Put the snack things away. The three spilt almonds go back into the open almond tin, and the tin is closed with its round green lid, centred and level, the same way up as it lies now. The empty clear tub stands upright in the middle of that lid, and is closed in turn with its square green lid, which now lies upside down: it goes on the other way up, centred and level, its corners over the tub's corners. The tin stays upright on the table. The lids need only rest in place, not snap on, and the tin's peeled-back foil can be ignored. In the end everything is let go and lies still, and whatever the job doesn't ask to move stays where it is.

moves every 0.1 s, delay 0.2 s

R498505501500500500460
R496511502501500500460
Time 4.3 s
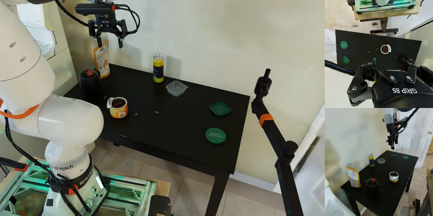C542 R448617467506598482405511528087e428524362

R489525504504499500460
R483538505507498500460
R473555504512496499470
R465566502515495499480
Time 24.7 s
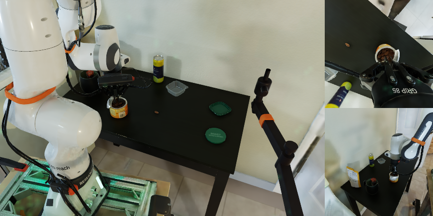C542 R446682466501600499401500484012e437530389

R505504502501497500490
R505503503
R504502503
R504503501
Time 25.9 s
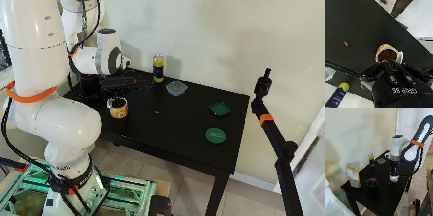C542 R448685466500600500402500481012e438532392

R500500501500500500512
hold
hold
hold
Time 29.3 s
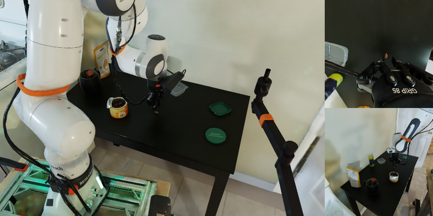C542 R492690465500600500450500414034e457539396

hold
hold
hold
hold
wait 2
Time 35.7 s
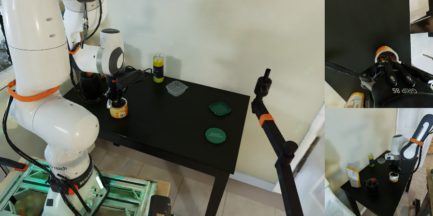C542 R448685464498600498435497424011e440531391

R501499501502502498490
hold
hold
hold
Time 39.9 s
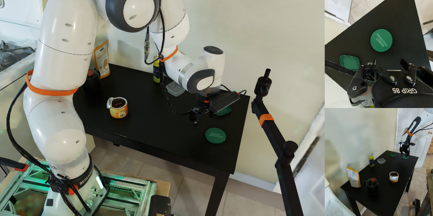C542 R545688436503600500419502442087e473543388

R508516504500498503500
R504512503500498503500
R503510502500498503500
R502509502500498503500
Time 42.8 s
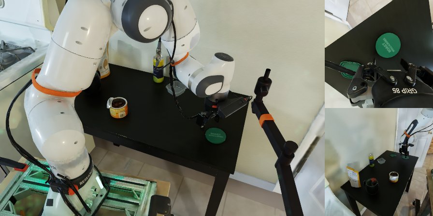C542 R551694436499600499419499441087e479549390

R504518497
R506523496
R511522494
R514519492
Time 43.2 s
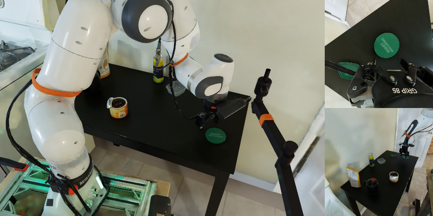C542 R549696435498600499419498441087e480549390

R515514494
R515511497502498498500
R514509500502498498500
R512509503502498498500
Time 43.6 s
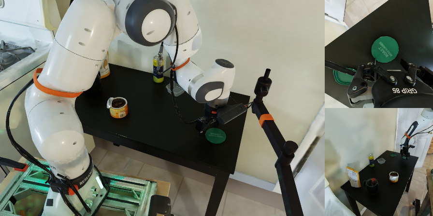C542 R550699432498600498419497442087e481551390

R511509505501498498500
R510509506501498498500
R510509506501499498500
R510508505501499498500
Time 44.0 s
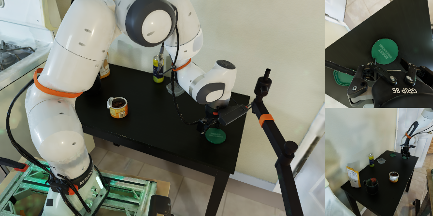C542 R551699431498600499419497442087e482551389

R509508505
R507506503
R505504502
R502504500
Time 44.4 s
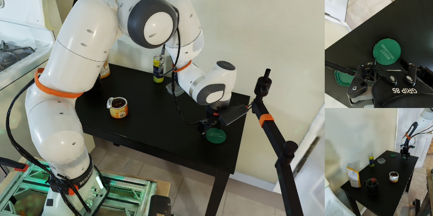C542 R552700432499600500419499441087e483552390

R500503499
R498503498
R498503498
R498503498
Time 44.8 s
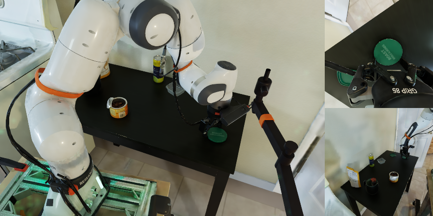C542 R554700433500600500419500441087e483553390

R497502497
R497501497
R497501497
R499497498
R499497498
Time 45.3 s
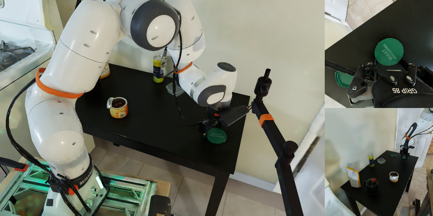C542 R553702433499600500419499441088e484554390

R499497498500500500460
R499497498500500500460
R498498497500500500460
R497500497500500500460
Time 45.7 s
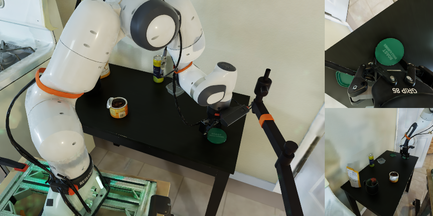C542 R554701433500600500419500441082e484553390

R497499497500500500460
R497499497500500500460
R497499497
R497499497
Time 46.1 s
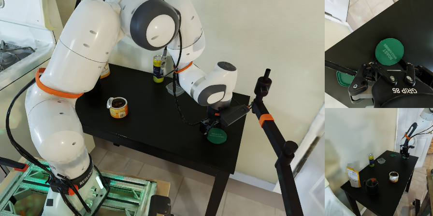C542 R554701433500600500419500441081e483553390

R497499497
R497499497
R497493497
R497487497
R486479501
R476471504
R453464512
R433458518
R415458522
R406459524
R404462522
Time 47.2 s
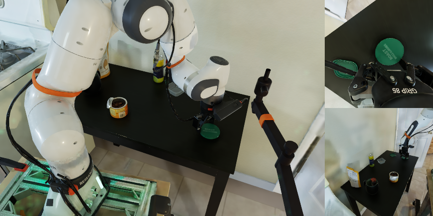C542 R543696438499600500420499439081e478548390

R405465520500502498490
R407467519500503497490
R409469518500503497490
R410471519500503497490
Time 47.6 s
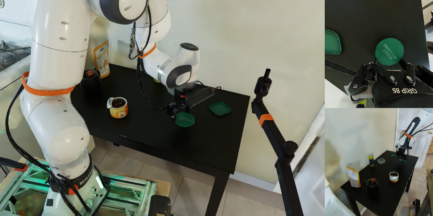C542 R516689448497600500421497439081e464539391

R411473519501503497490
R413475520501503497490
R414476520501503496490
R415478521501503496490
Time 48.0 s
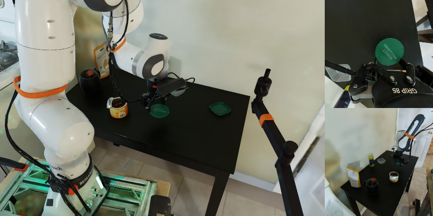C542 R488685457497600499421497439081e452534390

R415480522501503497490
R424484519501503497490
R434487517501503497490
R453493511501504497490
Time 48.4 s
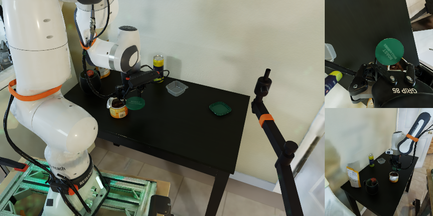C542 R461682466497600499421497438081e443531390

R466497509501504497490
R483502506501504498490
R493507505501503498490
R499508505502503499490
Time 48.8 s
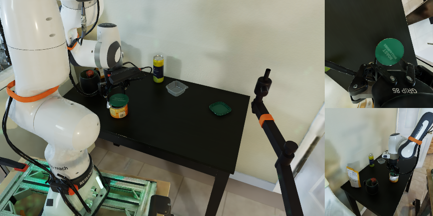C542 R445681469499600499421498439081e439531391

R501507505502503499490
R502503505502503499490
R503500505501503498490
R503497505501503498490
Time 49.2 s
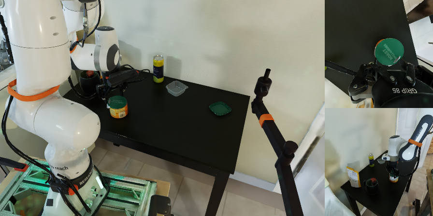C542 R443685469498600499421498439081e439533394

R503496506502503498490
R503495506502503498490
R503495506502503498490
R502495505501503498490
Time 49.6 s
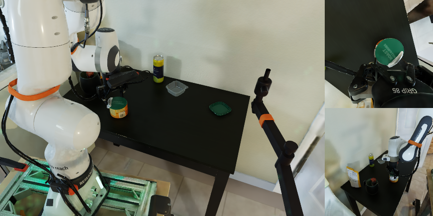C542 R443686469498600499421498439081e440533395

R502495505501503498490
R501495505
R501496503
R501496501
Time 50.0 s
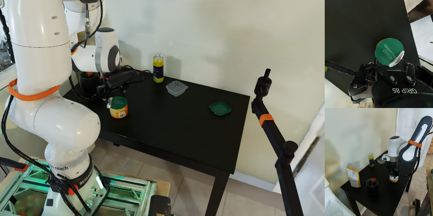C542 R444685470499600499420499440081e440533395

R501497500
R501498499
R501498499
R500498498
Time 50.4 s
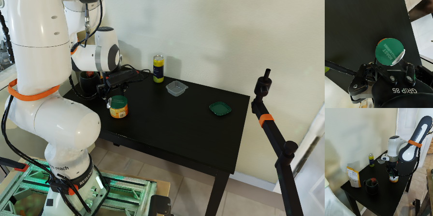C542 R444685471500600500419500441081e440533395

R500498498
R500499498
R500499497
R500500497
R500500497
R500500497
R500500497
R500500497
R500500498
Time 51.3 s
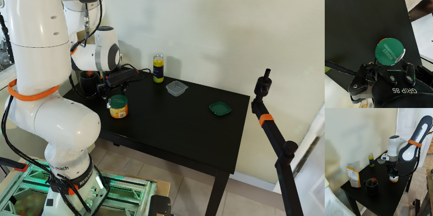C542 R444685471500600500419500441081e440533394

hold
hold
hold
hold
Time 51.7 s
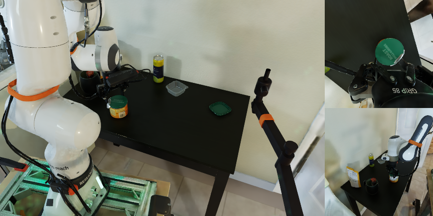C542 R444685471500600500419500441081e439533394

R500500500500499500514
R500500500500499500507
R500500500500499500507
hold
hold
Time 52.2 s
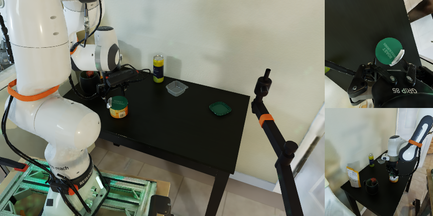C542 R444684471500600499419500441087e439533394

hold
hold
hold
hold
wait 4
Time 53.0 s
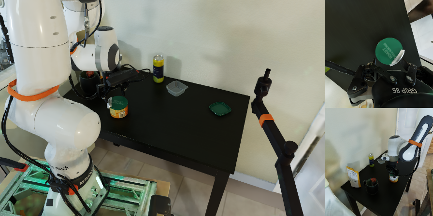C542 R444684471500600499420500441087e439533394

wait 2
R500495500
R500491499
R502487497
R503485495
R503488495501501501460
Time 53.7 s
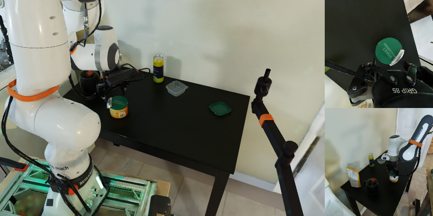C542 R444683470501600499420500440087e439532393

R502493496501502502460
R500497497500502502460
R499499498500502502460
R499500500500501501470
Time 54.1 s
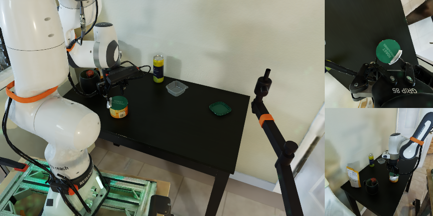C542 R445680469501600500420501440069e438531390

R499500500500501501480
R499500500500501501490
hold
hold
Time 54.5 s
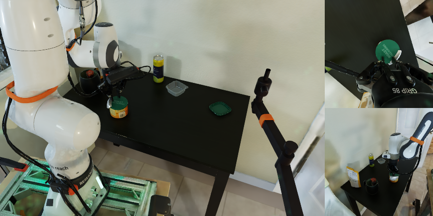C542 R445680469501600500420500440034e438531390

hold
hold
hold
hold
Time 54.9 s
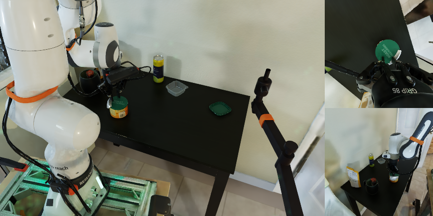C542 R444680469500600499419500441034e438531390

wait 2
R500501500
R500502500
R500502500
R500503501
R500504501
R500505501
R500505501
R501506502
R501506502
R501506502
R501506502
R501506503
R501506503
R501506504
R501504504
R502503505
R501501505
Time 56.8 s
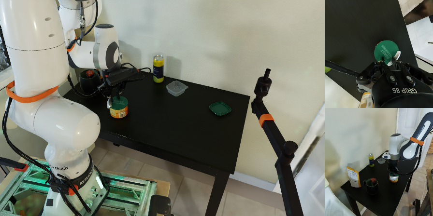C542 R444682468500600499420499441034e438531390

R501501504
R500501503
hold
hold
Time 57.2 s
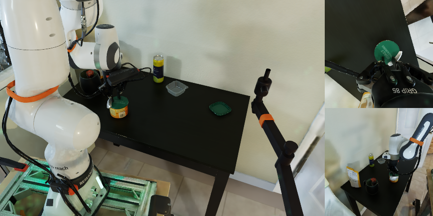C542 R445682469500600500420500440034e438531391

hold
R498501499
R498501499
R498501499
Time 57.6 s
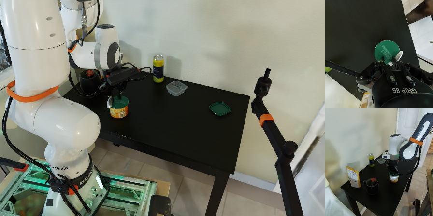C542 R445682469500600500419500441034e439531391

R498501499
R498501499
R498501499
R498501498
R498501498
R499501498
R499501497
R499501497
R499501497
R499501497
R498501496
R498501496
R498501496
R498501496
R498501496
R497501495
R497501495
R497501495
R498501495
R498501495
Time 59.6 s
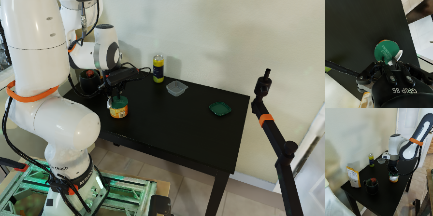C542 R444682470500600500419500441034e438531391

R498501495
R498501495
R498501495
R498501495
R498501495
R498500495
R498499495
R498499495
R498498495
R498497495
R498497495
R498496495
R498495495
R498495495
R498495495
R498494495
R498493495
R498493495
R500500500
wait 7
R500500500500502500500
R500500500500504500500
R500500500500505500500
R501500500500506500500
R501500500500506500500
R501500500500506500500
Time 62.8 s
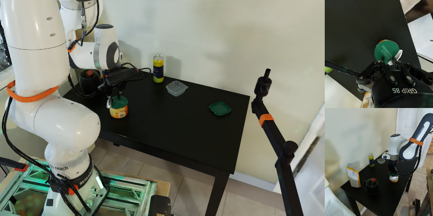C542 R444682470500600500417500444034e438531391

R501500500500506500500
R501500500500506500500
R502500500500507500500
R502500500500507500500
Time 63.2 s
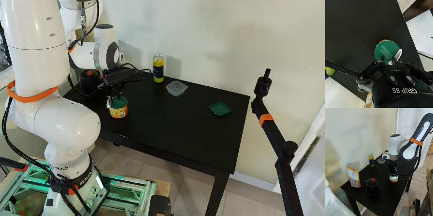C542 R444682470500600500414500448034e438531391

R502500500500507500500
R502500499500507500500
R502500499500505500500
hold
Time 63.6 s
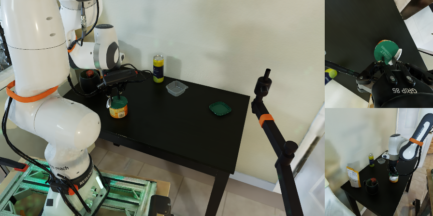C542 R444682470500600500411500454034e438531392

hold
hold
hold
hold
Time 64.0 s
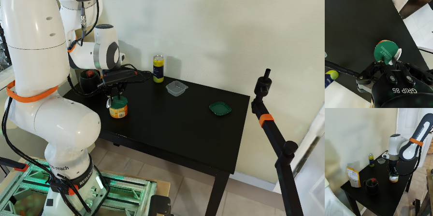C542 R444682470500600500410500457034e438531392

hold
R501500498
R501500498
R501500497
R501500497
R501500496
R501500496
R501500496
R501500496
R501500496
R501500496
R501500496
R501500496
R501500496
R501500496
R501498496
R501496496
R501493496
R501491496
R501488497
R501485497
R501482498
R501479499
R501480498
R501481498
R500484498
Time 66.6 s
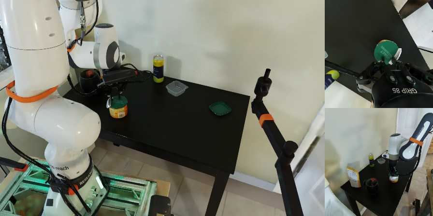C542 R444681470500600500409500458034e438531391

R500485497
R500486497
R500486497
R500487498
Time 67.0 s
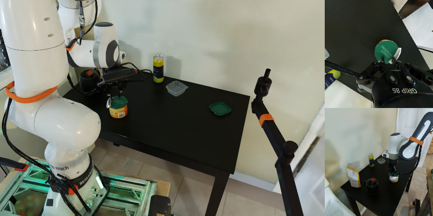C542 R444680470500600500409500458034e437531390

R501491498
R501495498
R502500498
R501503497
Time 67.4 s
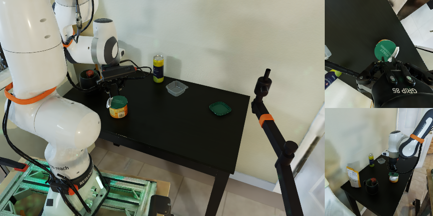C542 R444676470500600500409500458034e436529387

R501504498
R501503499
R501502501
R501501502
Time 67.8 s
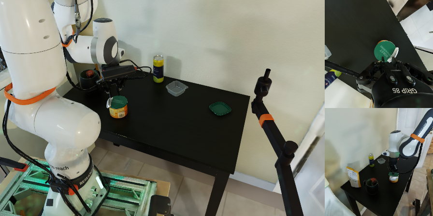C542 R444676469500600499410500457034e436529387

R501501502
R500501502
R500501502
R499501502
R500501502
R500501502
R500501502
hold
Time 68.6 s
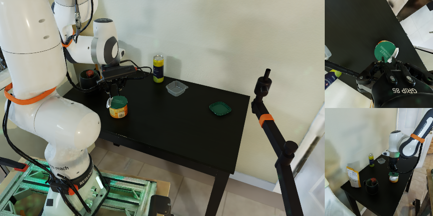C542 R445676469500600499410500457034e436529387

hold
hold
hold
hold
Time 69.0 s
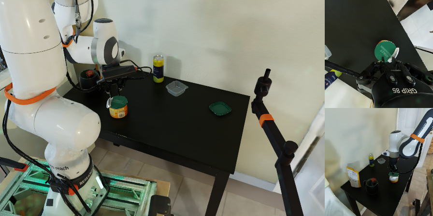C542 R445677469500600500410500457034e436529387

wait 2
R504496503
R509492505
R525491513500498500500
R540489519500496500500
R559493528499493500500
R572498533498490500500
R579505538497488501500
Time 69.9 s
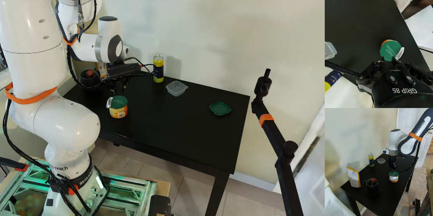C542 R451674473501600502411501455034e438530388

R582511541496487501500
R583516542496487500500
R583519543496487500500
R579522542496487500500
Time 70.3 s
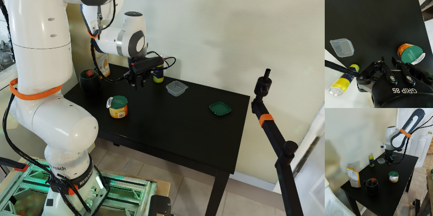C542 R475674482500600503416502446034e447534394

R576523542496487500500
R564523536496489500500
R553523531496491500500
R536521522496494500500
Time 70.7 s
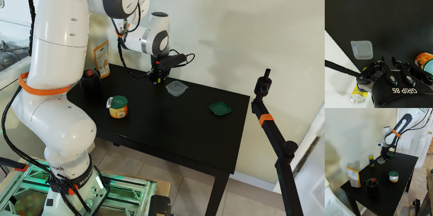C542 R498678493500600503423502437034e459543403

R523518515497496500500
R512512508497497500500
R506506503496498499500
R504502500496498499500
